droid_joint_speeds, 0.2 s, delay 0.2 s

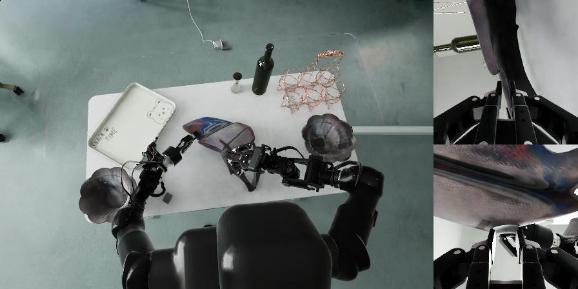R joints 54 -29 -2 95 -119 2 -7, 366 -11 117, 43 74 -52, -88 46 -7, 27. L joints -28 11 -46 -39 70 -26 -34, 478 121 76, 68 -71 -19, -3 23 -97, 14. Camera 74 49 1166, 31 -1 -95, -8 -100 -1

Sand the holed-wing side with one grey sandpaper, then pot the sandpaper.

[0.00, 0.00, 0.00, 0.00, 0.00, 0.00, 0.00, 1.00, -0.01, 0.00, 0.00, 0.01, 0.00, 0.00, 0.01, 1.00]
